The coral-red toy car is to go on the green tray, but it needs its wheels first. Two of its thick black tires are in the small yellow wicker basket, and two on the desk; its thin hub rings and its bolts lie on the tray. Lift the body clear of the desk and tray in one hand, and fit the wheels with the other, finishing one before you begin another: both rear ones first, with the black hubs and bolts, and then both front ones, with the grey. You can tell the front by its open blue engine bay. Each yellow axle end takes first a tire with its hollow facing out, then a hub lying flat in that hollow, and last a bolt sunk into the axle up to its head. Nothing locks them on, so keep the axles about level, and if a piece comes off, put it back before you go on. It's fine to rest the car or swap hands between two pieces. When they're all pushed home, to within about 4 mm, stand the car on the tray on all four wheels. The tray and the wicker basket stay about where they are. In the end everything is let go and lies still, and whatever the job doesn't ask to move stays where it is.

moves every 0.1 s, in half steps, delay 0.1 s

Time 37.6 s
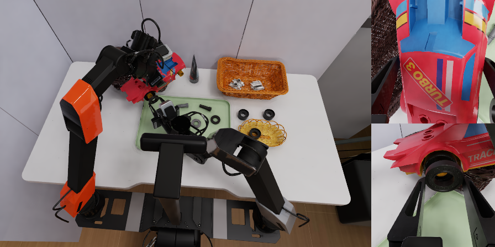C561 R471664366445500584584499555039 L476655389528578555559532426090

R495508508
R496508504
R498504502
hold
hold
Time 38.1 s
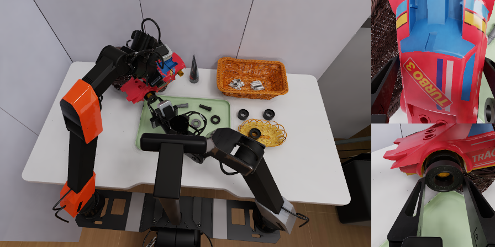C561 R470665366445500584584499555039 L476655389528578555559532426090

hold
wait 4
R498502506
R495502512500502502490
R495506514
R495508512
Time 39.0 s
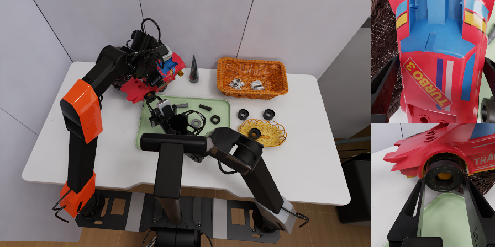C561 R469665367445499584584499555039 L476655389528578555559532426090

R499508510
R501506510
R498508506
R496508500
R496502498
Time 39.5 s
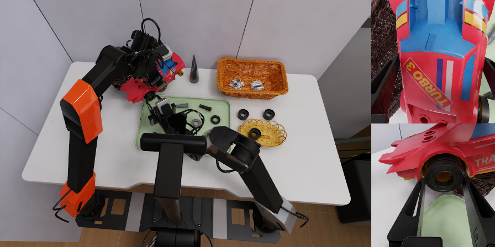C561 R468666369446499584584499554039 L476655389527578556559532426090

R496496498
R498494502
R502494506
R502498506
R502502506
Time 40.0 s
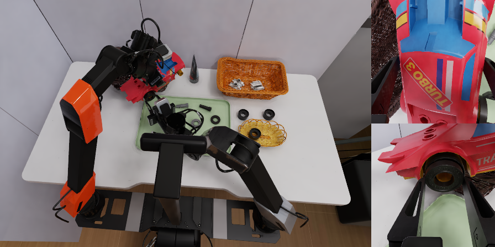C561 R467666370446499584584499554039 L475655390527578556559532426090

R500502502496500496490
R498500500490500495490
R498498500486500493490
R500496502485500491490
R502494502492500495490
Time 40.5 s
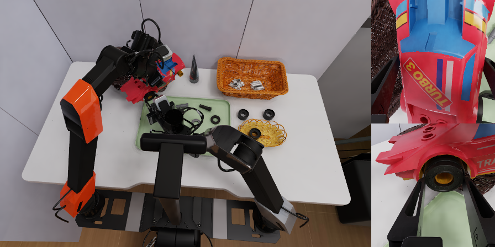C561 R467667370446509584584498555039 L475656389527579555559532426090

R502492500
R502494500
hold
hold
R502500500500500502514
R502500502500500500513
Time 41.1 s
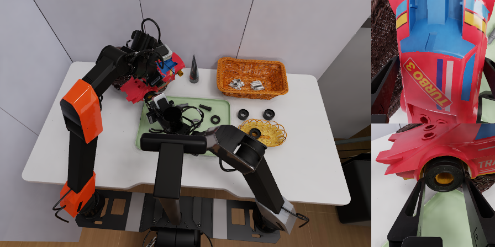C561 R467666370446510583584498555041 L475656390527579556559532426090

R500502500500500500509
R500502500
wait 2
R505502492508502505500
R509504483515502509500
R505512484510500503500
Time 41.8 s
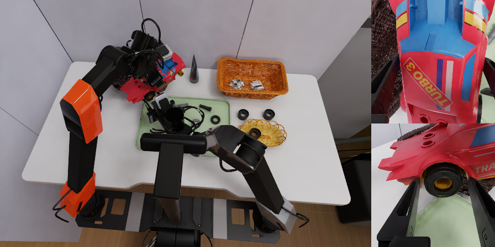C561 R469663370446502584584500554051 L476656389527578556559532426090

R503520490504500500500
R501510490506500502500
R500506492504500502479
R498508494500498498479
R498506494500500498490
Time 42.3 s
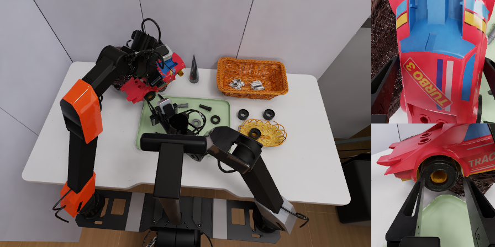C561 R470665369446498584584500554032 L476656389527578556559532426090

R498504496
R496504494
R496504494
R494502502
R495500510
R495498512
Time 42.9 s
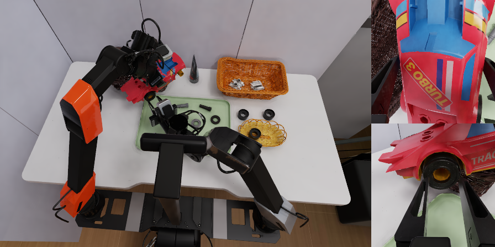C561 R469666369446499584584499554031 L476656389527578556559532426090

R495498512
R495498512
R493500512
R495500512
R499500508
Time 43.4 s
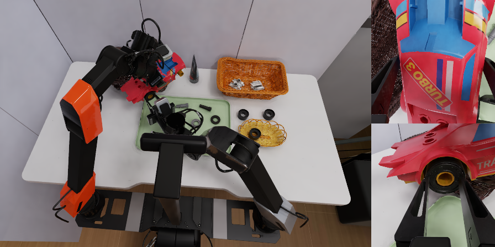C561 R467666370446498584584499554031 L476656389527578556559532426090

R500500508
R500500506
R502500506
R502500506
R502500506
R502500506
R502500504
hold
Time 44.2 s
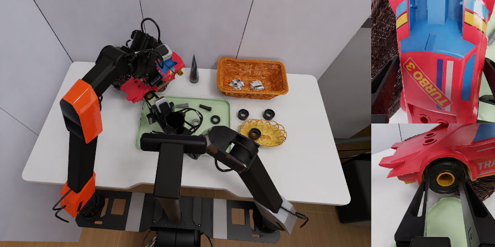C561 R467665371446498584584499554031 L475655390527578556559533426090

L502502496
hold
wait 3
R504500496
R505498488
R514498475498498500500
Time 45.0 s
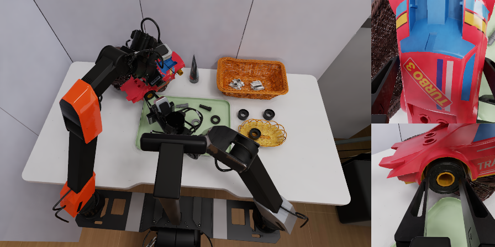C561 R467665370446498584584499554031 L476655390527578556559533426090

R522500463
R529512448488498497500 L494498506
R536516440482498495500 L493498510
R525506448486498497500 L495498508
R525508448484496497500 L496498506
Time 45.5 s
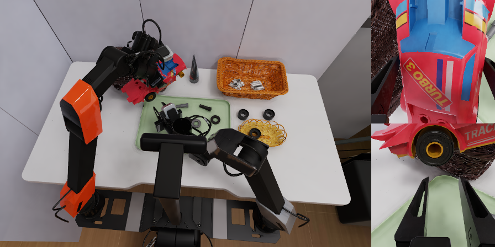C561 R475671363447510584585501553031 L476656388528579555558532425090

R533522444478496495500 L496500504
R536524440478496493500
R534520438478496495500
R536522438476496496500
R538524438476496496500
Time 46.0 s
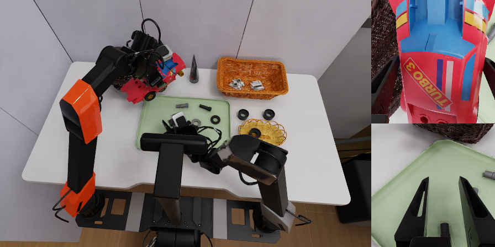C561 R483679353447528580584506553031 L476655389528578555559532425090

R523508458488498497500
R518508461490496499500
R519516457486496499500
R521522457486496497500
R516512463488496499500
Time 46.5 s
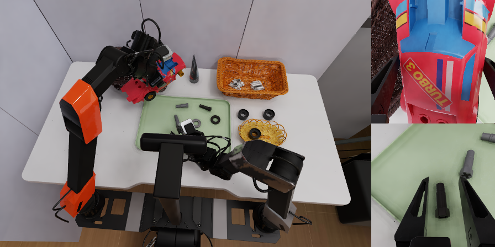C561 R491685344449541576585510552031 L476655389528578555559532425090

R512510469490496499500
R506504476494496500500
R503506478496496500500
R503508478494498500500
R503510480494498500500
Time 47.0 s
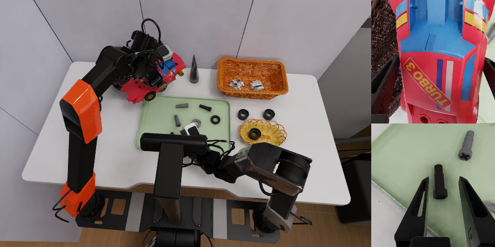C561 R494688340450547572585513551031 L476656389528578555559532425090

R503508482
R503510480496496500500
R501508482494496500500
R497502486
R497498488
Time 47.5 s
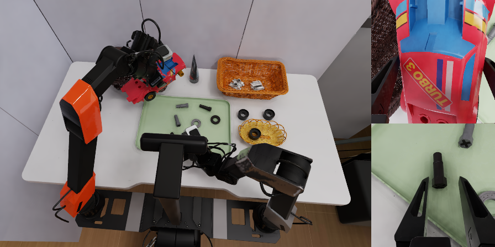C561 R495690338450550570585513551031 L476656389528578555559532425090

R495496490
R495496490
R495496490
R495496490
R498498492
R498500494
hold
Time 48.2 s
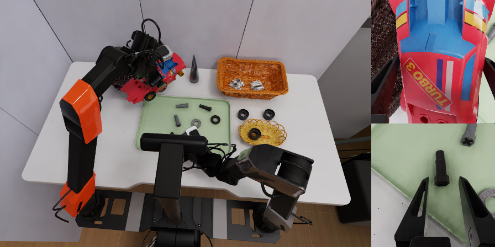C561 R495690337449550570584514552031 L476656389528578555559532425090

hold
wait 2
R498508504500498500500
R495516510500496500500
R493528514500494498500
R495538516500492496500
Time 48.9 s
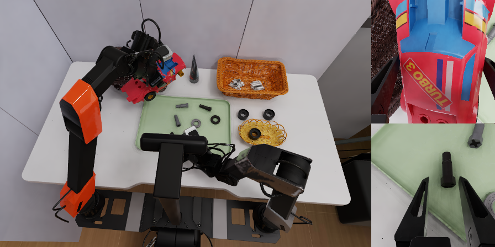C561 R493690337445549568582516555031 L476656389528578555559532425090

R497538514
R499536512
R499528508
R500522508
R502514506500500498477
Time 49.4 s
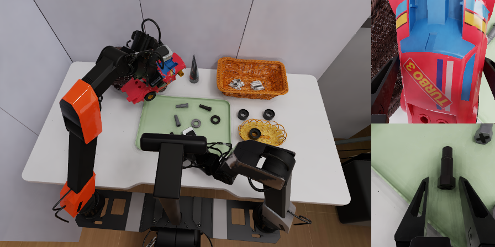C561 R491696339444549566580515557031 L476656389528578555559532425090

R502508506500500498477
R504506506500500498489
R504506506500500498489
R504506506500500498489
R504496502
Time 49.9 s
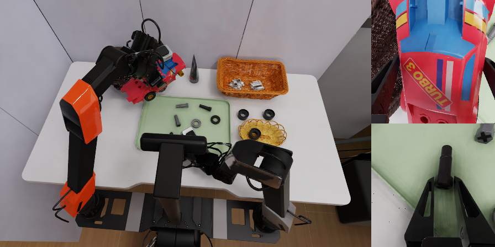C561 R491697339443549566580515558020 L476656389528578555559532425090

R504486500
R506474496
R508468494
R507464492
R506460494
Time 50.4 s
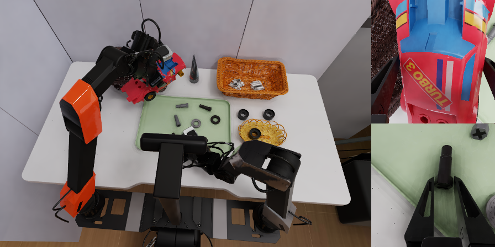C561 R494694338445552565581514558020 L476656389528578555559532425090

R502470498
R498482500
R498490500
R498492500
R498492500
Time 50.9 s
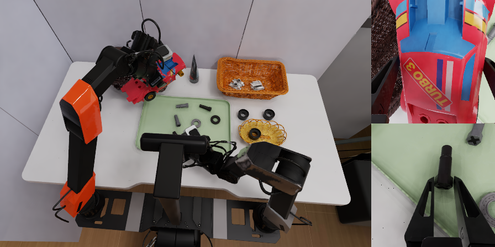C561 R494692337444551565581514558020 L476656389528578555559532425090

R498494500
R496494500
R498496500
hold
hold
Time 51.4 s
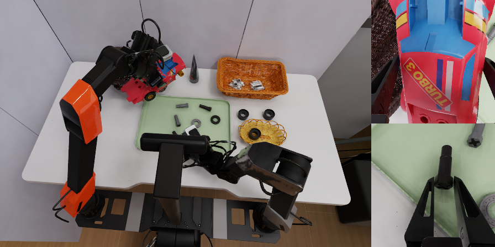C561 R494691337444550566580514558020 L476656389528578555559532425090

hold
R496496504506500494490
R493490510511498489490
R485480515519496483490
R485478519525496476490
R481476519524494474490
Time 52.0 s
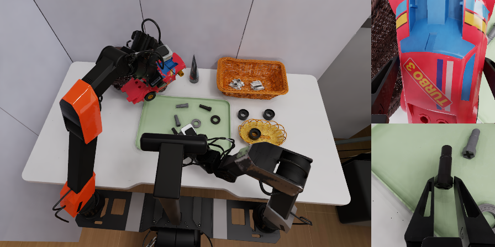C561 R492687340449547572580497559020 L476656389528578555559532425090

R479476521524496474490
R479478521524496474490
R479480519522496475490
R479482519522496473490
R477480519522496473490
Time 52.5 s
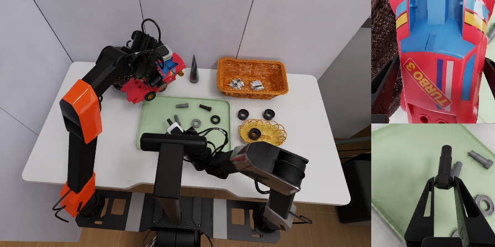C561 R488680346457541580574465558020 L476656389528578555559532425090

R477480519522496473490
R477480519522496471490
R477480519522498471490
R477478519522498471490
R475478518520496471490
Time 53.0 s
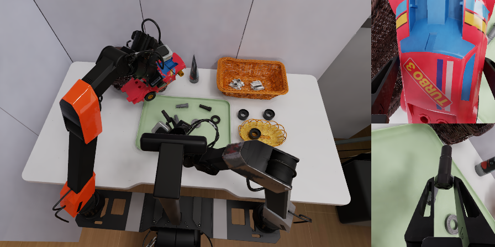C561 R484673351465533587559436548020 L476656389528578555559532425090

R475478518520498473490
R475476518520498473490
R473476518520498471490
R477484519517498479490
R481494519509498487490
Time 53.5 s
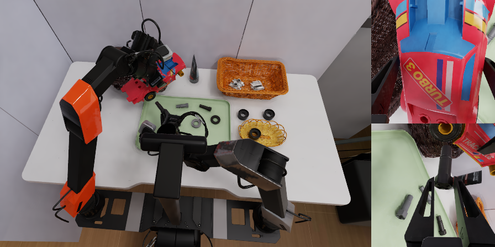C561 R479666355470526592542417537020 L476656389528578555559532425090

R487502517505500490490
R491500515505500492490
R491506515504500494490
R491508515
R491508517
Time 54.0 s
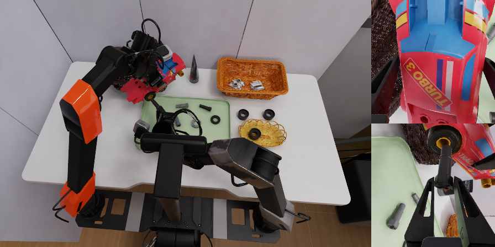C561 R475665357470523593536413533020 L476656389528578555559532425090

R495508514
R499508510
R500508506
R500506506
R502504506
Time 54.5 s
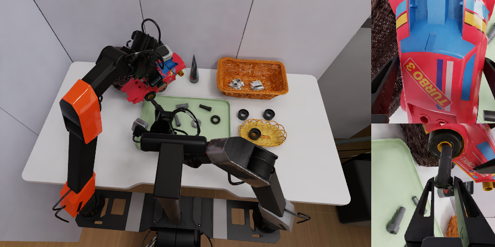C561 R474666359470523593536413533020 L476656389528578555559532425090

R502504504
R500502502
hold
hold
hold
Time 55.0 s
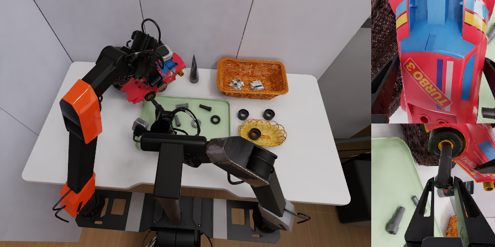C561 R475666359471523593536412533020 L476656389528578555559532425090

hold
R502502500
R502504500500502500490
R498502506
R495502508
R495502510
R497502508
R498504506
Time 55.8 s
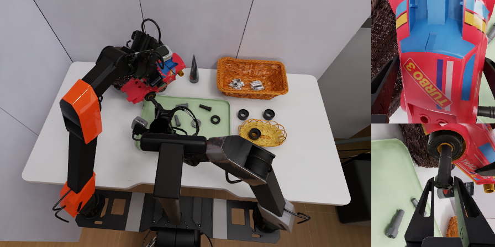C561 R474666361471522593536413532020 L476656389528578555559532425090

R500504504
R502506506
R502506506
R498502506
R494500506
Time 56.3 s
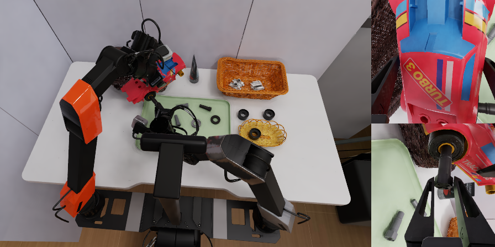C561 R474667362471523593536413532020 L476656389528578555559532425090

R496500504
hold
hold
hold
R494498500494508494490
R488496501487514491490
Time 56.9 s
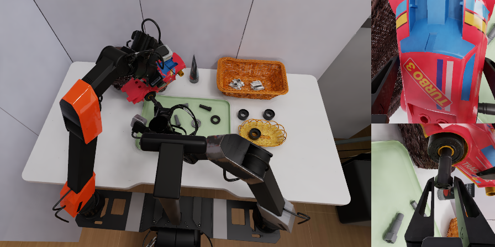C561 R473667363473525593535413533020 L476656389528578555559532425090

R484494505490514493490
R483496511492512493490
R485500517496508496490
R485500521
R487502517
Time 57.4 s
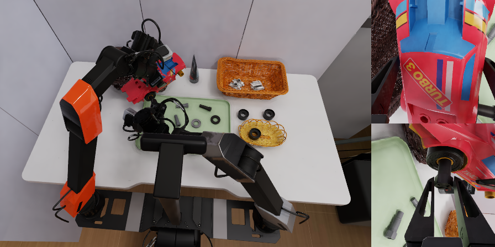C561 R469666366482532593534413536020 L476656389528579555559532425090

R489502519
R495502510500500500514
R498502504500500500513
R500500500500500500508
hold
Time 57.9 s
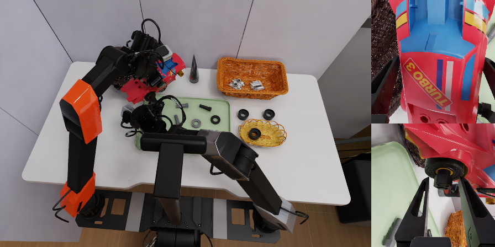C561 R468666368483532593534413536031 L476656389528579555559532425090

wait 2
R507498486
R514496473
R513496477
R507488482
R505490482
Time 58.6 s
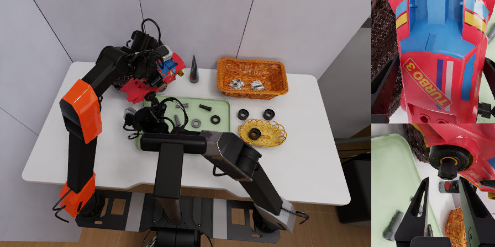C561 R471667366483532593533413536031 L476656389528578555559532425090

R503496486500500502477
R501496492500500502477
R500496494500500502490
R500498494
R500498496
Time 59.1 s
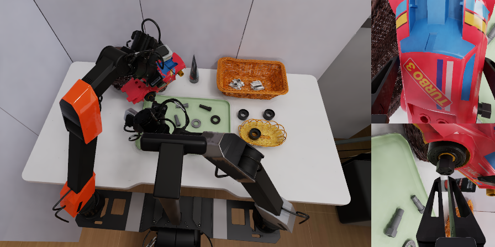C561 R471666365483533593533413537007 L476656389528578555559532425090

R500498496
R500502506
R501506514
R503508520
R501506512
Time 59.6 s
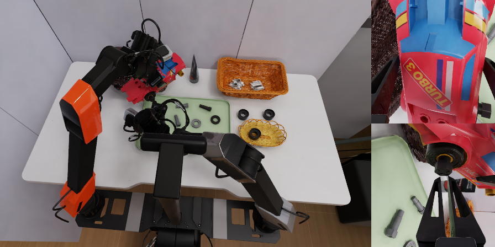C561 R471665365482532593535413536007 L476656389528578555559532425090

R501506516
R497508516
R499508516
R497506516
R493504516
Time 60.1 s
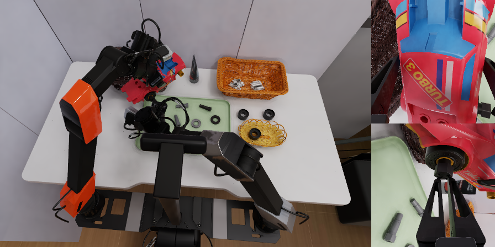C561 R470666367482532593535413536007 L476656389528578555559532425090

R497504514
R501508510
R500506508
R500506508
R502506508
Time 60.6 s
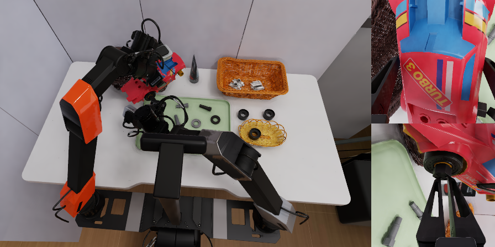C561 R470666368482531593535413536007 L476656389528578556559532426090

R502506506
R502506506
R500504504
hold
hold
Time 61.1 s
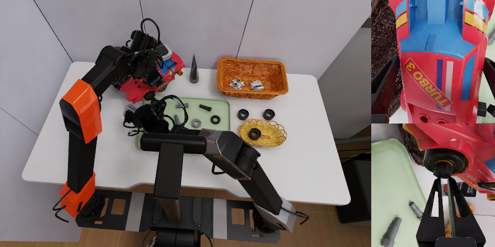C561 R470667369482532593534413536007 L475656390527578556559532426090

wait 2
R504498494
R505496488
R519496477500500498500
R530500468498498496500
R550496469491494491540
R566494472487492487540
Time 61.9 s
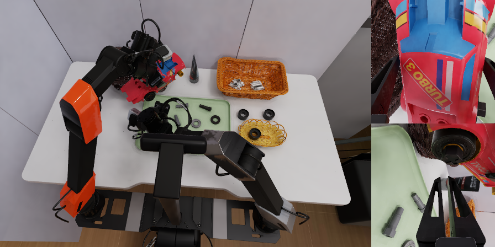C561 R474670366483536592530413539014 L476656389527579555559532426090

R559490476491492491537
R565490484489494489518 L498500496500506502490
R571496482485490485506 L497500490498510504490
R567494486487492485500 L497500490498508504490
R569494490487492485500 L495500484497514508490
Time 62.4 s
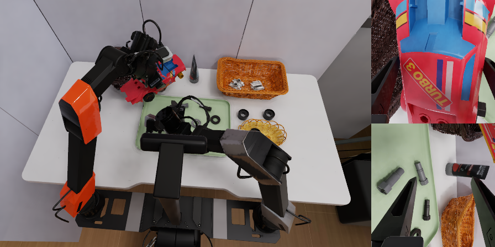C561 R491672361481550584512416553058 L476656387528580553554532423090

R571500490485488483500 L495500478497520510490
R564498492487492487500 L495500484497514508490
R564496496487492487500 L493504480497518510490
R568502500485488483500 L494504472497526514490
R560502502489494487500 L495504476495518510490
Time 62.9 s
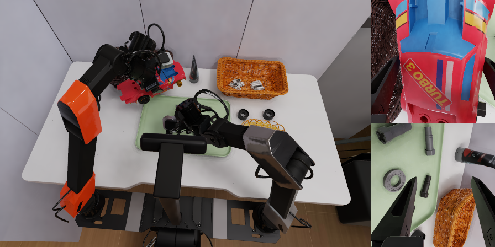C561 R506674360481565574493424565058 L474657381529585545535534413090

R559498506487492487500 L495502476497518510490
R563502512483484481500 L492504472499526514490
R555496517489492487500 L492506474497520512490
R551496519491492491500 L492502472497518512490
R559502520487486485500 L492502470499524514490
